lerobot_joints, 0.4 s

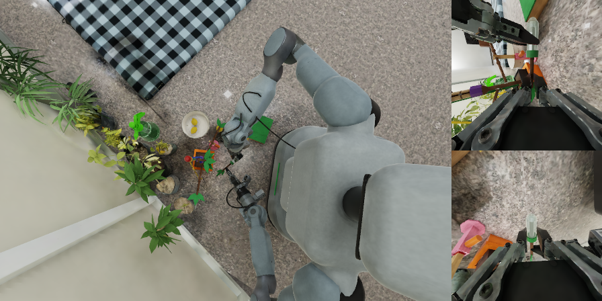R joints -25 42 -58 103 -108 45 -8, 252 -63 113, -6 40 -92, -72 61 32, 20. L joints 49 -45 58 -94 48 23 -13, 287 -11 115, 58 -64 -51, -39 33 -86, 7. Camera 286 -44 1251, 2 -6 -100, -99 -15 -1
{"right_j1.pos": -24.6, "right_j2.pos": 42.1, "right_j3.pos": -58.4, "right_j4.pos": 102.8, "right_j5.pos": -108.0, "right_j6.pos": 45.2, "right_j7.pos": -8.0, "right_grip.pos": 20, "left_j1.pos": 49.2, "left_j2.pos": -45.4, "left_j3.pos": 57.8, "left_j4.pos": -94.4, "left_j5.pos": 48.4, "left_j6.pos": 22.6, "left_j7.pos": -12.7, "left_grip.pos": 7}

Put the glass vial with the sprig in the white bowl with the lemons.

{"right_j1.pos": -24.6, "right_j2.pos": 42.0, "right_j3.pos": -58.4, "right_j4.pos": 102.8, "right_j5.pos": -108.0, "right_j6.pos": 45.2, "right_j7.pos": -8.0, "right_grip.pos": 0, "left_j1.pos": 49.1, "left_j2.pos": -45.7, "left_j3.pos": 57.9, "left_j4.pos": -94.1, "left_j5.pos": 48.6, "left_j6.pos": 22.3, "left_j7.pos": -12.7, "left_grip.pos": 23}
